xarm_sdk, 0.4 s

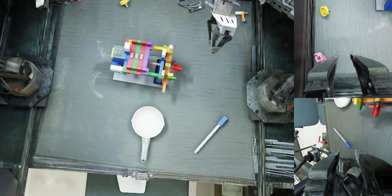R 75 -185 270, -61 17 -78, 79 1 -61, 32. L 296 323 123, 4 -65 -76, -100 -1 -4, 24. Camera -272 -11 1031, 23 1 -97, 7 -100 0
right.set_servo_cartesian([75.0, -185.5, 269.8, -141.6, -8.0, 84.7])
right.set_gripper_position(426)
left.set_servo_cartesian([296.4, 322.6, 123.3, -176.7, -40.3, -91.7])
left.set_gripper_position(318)

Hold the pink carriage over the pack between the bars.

right.set_servo_cartesian([71.5, -264.0, 262.2, -173.0, -6.3, 99.1])
right.set_gripper_position(432)
left.set_servo_cartesian([346.8, 383.0, 79.0, -180.4, -45.6, -67.7])
left.set_gripper_position(316)
